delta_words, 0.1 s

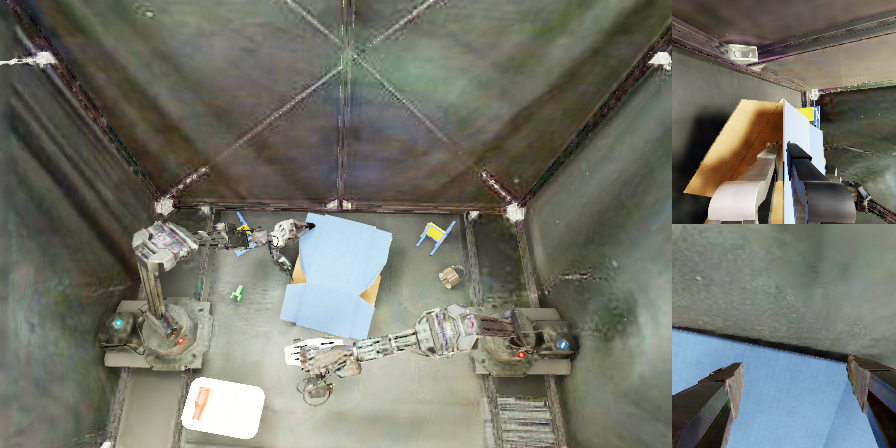R -43 1183 212, -5 94 35, -99 -1 -12, 52. L -58 1133 548, 90 30 32, 35 -93 -10, 3. Camera 1239, 1 90 44, 100 -1 0

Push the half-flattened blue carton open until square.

R right 0 tipaway 0 L left 40 up 2 near 13 ccw 8 tipright 1 close 3
